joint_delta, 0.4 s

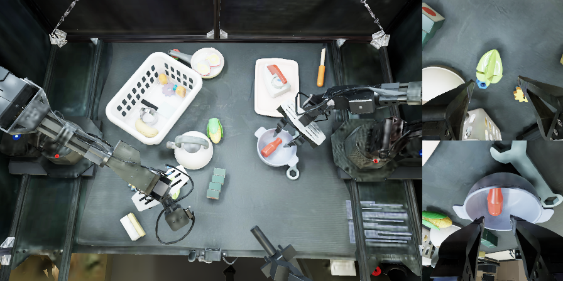R joints -17 -20 56 26 38 102, 14 -199 79, -17 36 -92, -73 -67 -12, 34. L joints -26 9 19 5 62 26, -140 136 83, 7 -3 -100, -57 82 -7, 61. Camera -279 -2 925, 32 2 -95, 2 -100 -1

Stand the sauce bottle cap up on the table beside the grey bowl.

R511522501494478509501
